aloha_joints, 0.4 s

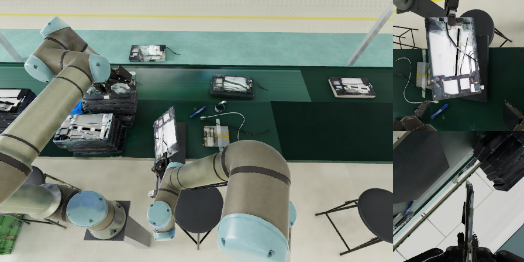R joints 165 -70 124 -54 161 -133, 235 85 150, 100 7 0, -5 70 72, 9. L joints 78 -100 104 -97 -121 -13, 417 240 336, -7 -51 -86, -4 86 -51, 87. Camera -172 -46 981, 54 0 -84, 1 -100 1
[1.370, -1.749, 1.818, -1.697, -2.115, -0.231, 1.00, 2.874, -1.217, 2.162, -0.940, 2.811, -2.316, 0.10]

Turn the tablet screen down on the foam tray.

[1.370, -1.749, 1.818, -1.697, -2.115, -0.231, 1.00, 2.885, -1.050, 2.143, -1.079, 2.868, -1.595, 0.00]
